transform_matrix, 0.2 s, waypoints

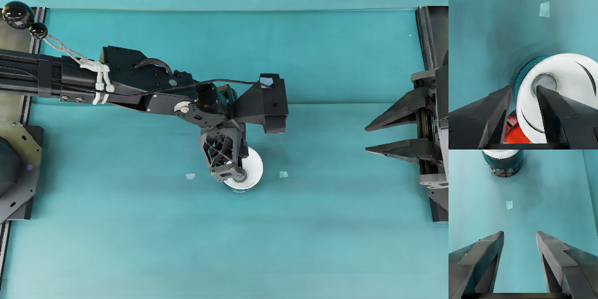R 17 -209 193, 5 72 -69, 100 -8 -1, 26. L 32 -22 84, -10 -42 -90, -99 -7 14, 19. Camera -135 1 680, 27 2 -96, 1 -100 -2
right matrix: 0.057 0.997 0.050 0.017 0.693 -0.076 0.717 -0.209 0.719 -0.007 -0.695 0.193; gripper: 0.026
left matrix: 0.121 -0.988 -0.099 0.032 -0.905 -0.068 -0.421 -0.022 0.409 0.140 -0.902 0.084; gripper: 0.019

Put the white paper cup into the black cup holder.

right matrix: 0.054 0.997 0.053 0.017 0.700 -0.076 0.710 -0.210 0.712 -0.001 -0.703 0.193; gripper: 0.027
left matrix: 0.120 -0.988 -0.100 0.031 -0.904 -0.067 -0.423 -0.016 0.411 0.141 -0.900 0.134; gripper: 0.020
